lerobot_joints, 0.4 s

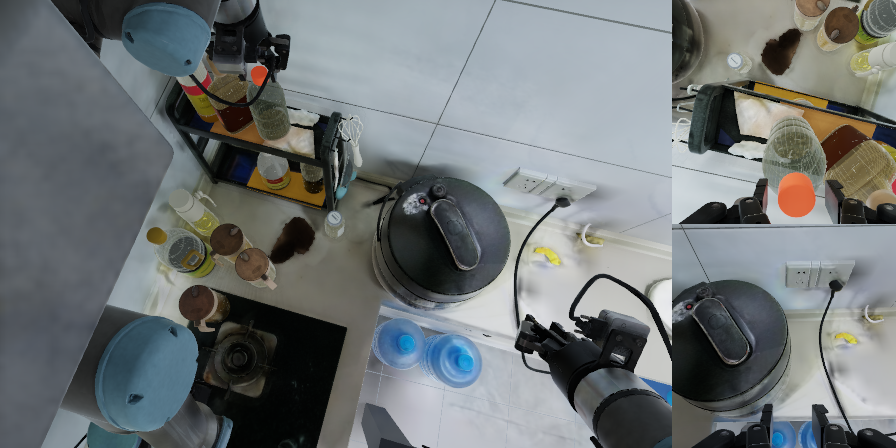R joints -73 -53 -113 -76 82 -164, 373 -370 427, 48 -1 -88, -2 -100 0, 35. L joints -89 -114 -42 -104 91 -11, 679 196 477, 15 3 -99, -21 98 0, 51. Camera 268 -62 1020, 30 8 -95, 26 -97 0
{"right_j1.pos": -72.9, "right_j2.pos": -53.2, "right_j3.pos": -112.9, "right_j4.pos": -76.5, "right_j5.pos": 81.6, "right_j6.pos": -163.5, "right_grip.pos": 40, "left_j1.pos": -88.9, "left_j2.pos": -114.5, "left_j3.pos": -42.4, "left_j4.pos": -104.4, "left_j5.pos": 91.5, "left_j6.pos": -10.6, "left_grip.pos": 58}

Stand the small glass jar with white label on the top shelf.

{"right_j1.pos": -72.9, "right_j2.pos": -53.2, "right_j3.pos": -112.9, "right_j4.pos": -76.5, "right_j5.pos": 81.6, "right_j6.pos": -163.5, "right_grip.pos": 41, "left_j1.pos": -89.2, "left_j2.pos": -112.7, "left_j3.pos": -41.5, "left_j4.pos": -107.0, "left_j5.pos": 91.6, "left_j6.pos": -11.0, "left_grip.pos": 58}
